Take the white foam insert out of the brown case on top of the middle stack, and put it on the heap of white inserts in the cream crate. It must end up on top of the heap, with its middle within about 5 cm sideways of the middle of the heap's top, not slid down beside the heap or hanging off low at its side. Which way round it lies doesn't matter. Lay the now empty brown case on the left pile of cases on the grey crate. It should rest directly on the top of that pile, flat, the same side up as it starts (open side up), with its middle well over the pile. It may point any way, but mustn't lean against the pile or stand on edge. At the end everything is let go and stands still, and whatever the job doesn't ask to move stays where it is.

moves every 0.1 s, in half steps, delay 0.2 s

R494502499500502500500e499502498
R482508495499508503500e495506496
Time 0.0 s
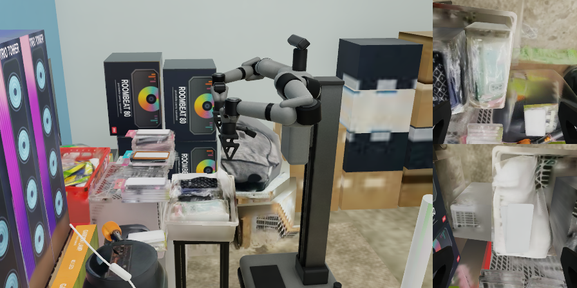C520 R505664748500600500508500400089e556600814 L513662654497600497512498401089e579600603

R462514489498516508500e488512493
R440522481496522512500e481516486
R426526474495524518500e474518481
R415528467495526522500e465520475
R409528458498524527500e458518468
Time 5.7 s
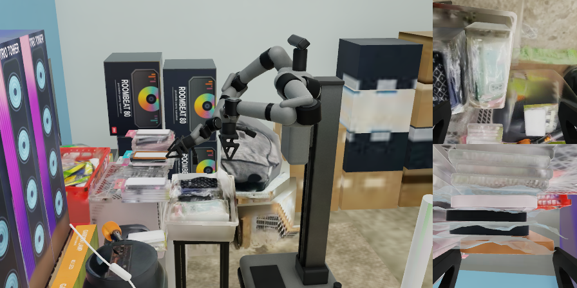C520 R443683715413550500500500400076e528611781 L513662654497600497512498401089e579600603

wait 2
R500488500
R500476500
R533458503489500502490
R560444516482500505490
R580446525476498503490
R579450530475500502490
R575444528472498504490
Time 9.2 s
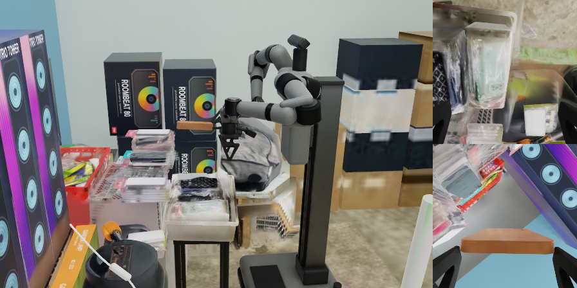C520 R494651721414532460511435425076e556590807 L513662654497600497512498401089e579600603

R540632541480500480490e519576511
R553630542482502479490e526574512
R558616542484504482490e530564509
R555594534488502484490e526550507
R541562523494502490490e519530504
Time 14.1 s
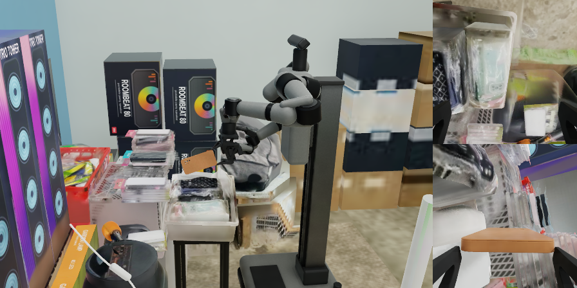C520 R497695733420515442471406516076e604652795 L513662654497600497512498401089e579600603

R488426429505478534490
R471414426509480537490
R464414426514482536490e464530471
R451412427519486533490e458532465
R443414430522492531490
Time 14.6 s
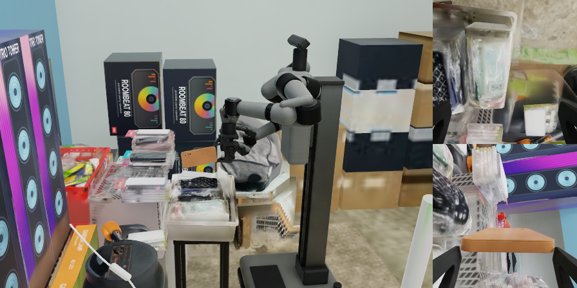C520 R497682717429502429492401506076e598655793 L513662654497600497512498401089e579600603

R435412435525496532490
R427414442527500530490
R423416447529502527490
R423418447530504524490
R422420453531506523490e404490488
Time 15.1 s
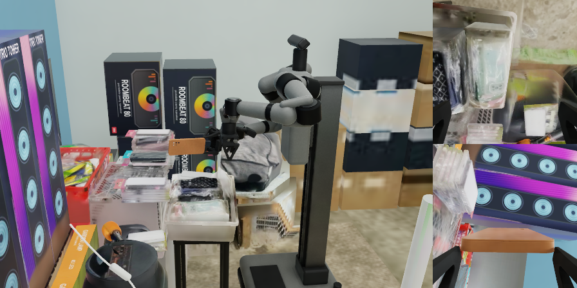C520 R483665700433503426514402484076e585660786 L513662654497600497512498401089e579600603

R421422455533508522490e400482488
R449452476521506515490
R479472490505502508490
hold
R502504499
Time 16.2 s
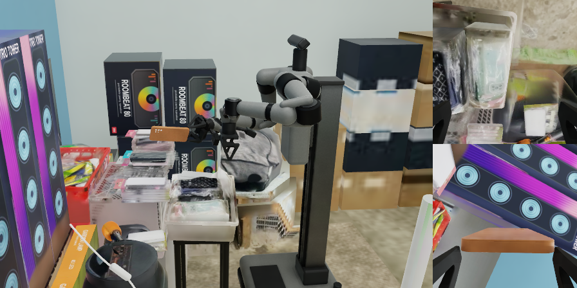C520 R467650691428508431527411462076e567659782 L513662654497600497512498401089e579600603

R496508493504500500490e491498497
R481526474516500495490e472496487
R463546450530500491490e444490472
R449548431543498494490e417482456
R448552415557496497490e398470444
R447552410568496502490e390456435
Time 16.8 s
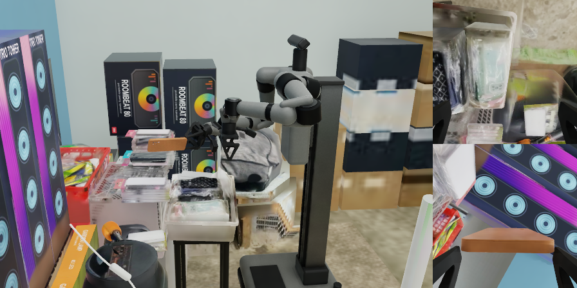C520 R464660685430523433522417449076e560657779 L513662654497600497512498401089e579600603

R450538415573496510490e390440428
R452520433577498520490e397430428
R453502452576500525490e411426431
R454486470566502529490e428428437
R459472484552504529490e449440450
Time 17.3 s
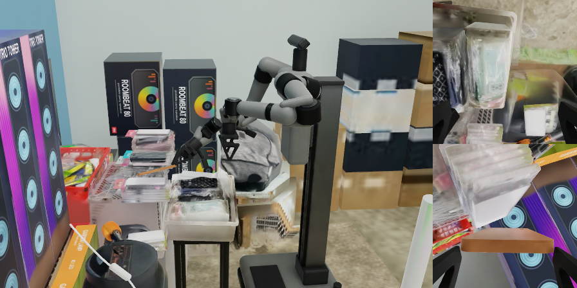C520 R454677667429557458525464410076e538646764 L513662654497600497512498401089e579600603

R471472492532504520490e471460469
R483480496513502509490e486480485
R493488500
R496492500
R496492500
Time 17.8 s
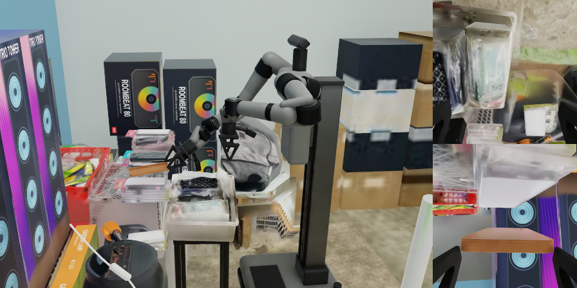C520 R448675664420556477526498404076e528636755 L513662654497600497512498401089e579600603

R497492499
R497492499
R497494499
R499496498
hold
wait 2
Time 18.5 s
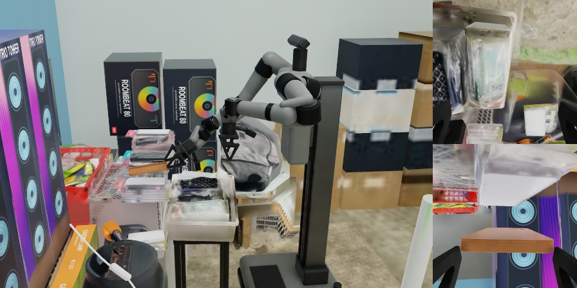C520 R448674664420556477526498404076e528635755 L513662654497600497512498401089e579600603

R492516498500500504490
R485534495498500508490
R490530495
R498530494e488478493
R496528491497498502490e485470488
R490524495
R489506498
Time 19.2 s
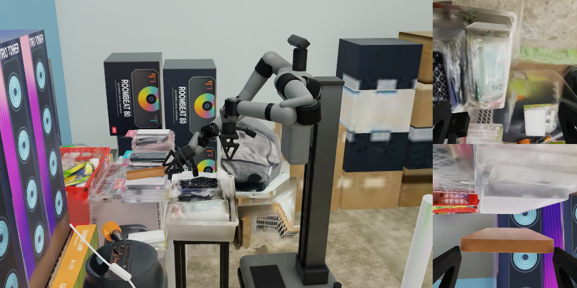C520 R446681663418553478526500403076e527635752 L513662654497600497512498401089e579600603

R497508492498498504490
R498512494e491480489
R501518497e489474490
R499510498
R492498495
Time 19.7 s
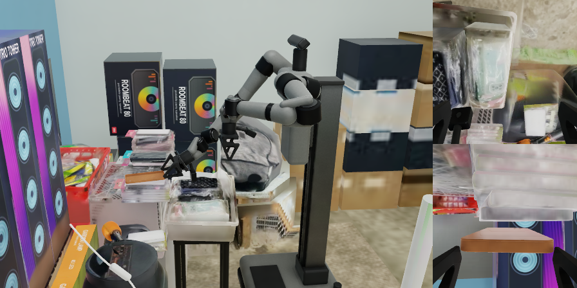C520 R444686663417551478526500403076e526632750 L513662654497600497512498401089e579600603

R498506494
R500510496e496488491
R499510498e494484490
R500504496
R500500496
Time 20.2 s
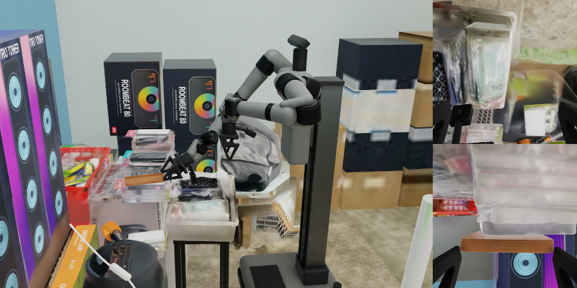C520 R443688663417551478525500403076e525629748 L513662654497600497512498401089e579600603

R502500496
R502502496
R502502496
hold
hold
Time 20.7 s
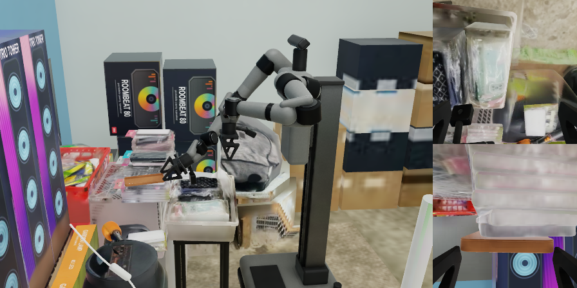C520 R443688663417551478526500403076e524628747 L513662654497600497512498401089e579600603

hold
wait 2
R502500499498500501515
R500500500498500501515
R501502502500500500512
hold
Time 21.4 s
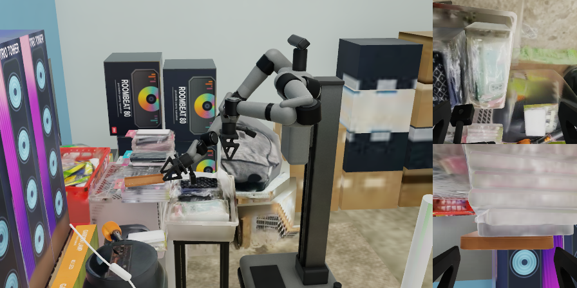C520 R443688663417550477526499403083e524628747 L513662654497600497512498401089e579600603

hold
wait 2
R528468510
R555434522
R563414538
R550414556
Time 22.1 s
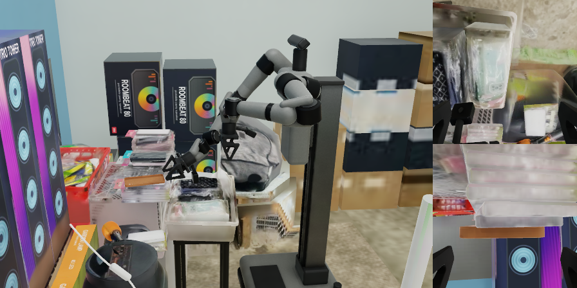C520 R448684662417551476527498404089e524627751 L513662654497600497512498401089e579600603

R526454545
R505488523
R493502512
R497504507
R497504507
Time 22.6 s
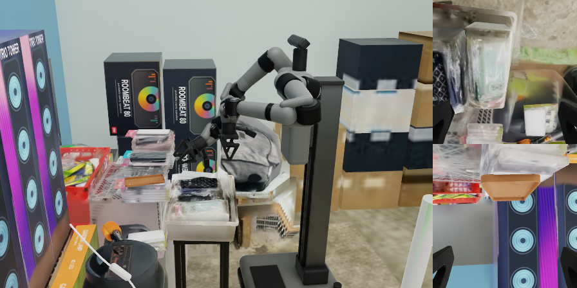C520 R458671668417550475527498404089e524621764 L513662654497600497512498401089e579600603

R498502504
R498502504
hold
hold
hold
hold
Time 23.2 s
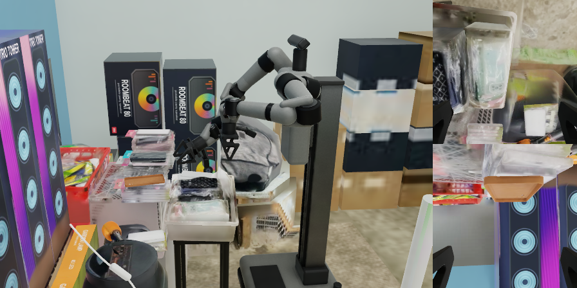C520 R457671669417550476526498404089e524621765 L513662654497600497512498401089e579600603

hold
hold
hold
hold
hold
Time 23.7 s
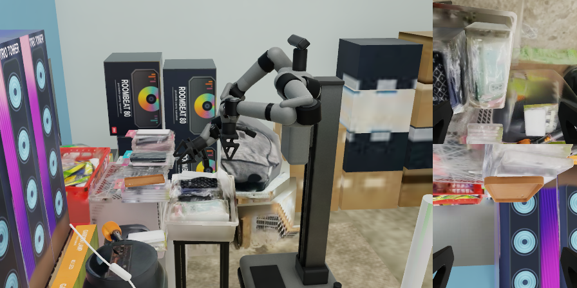C520 R457671669417550476526498404089e524621765 L513662654497600497512498401089e579600603

hold
hold
hold
hold
hold
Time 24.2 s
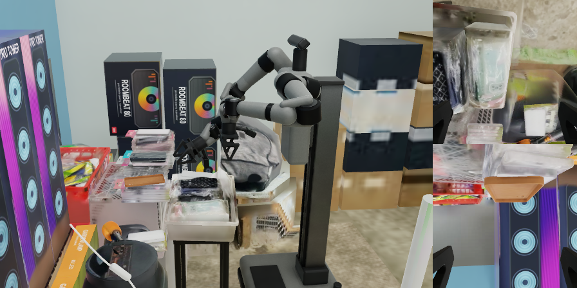C520 R457671669417550476526499404089e524621765 L513662654497600497512498401089e579600603

done
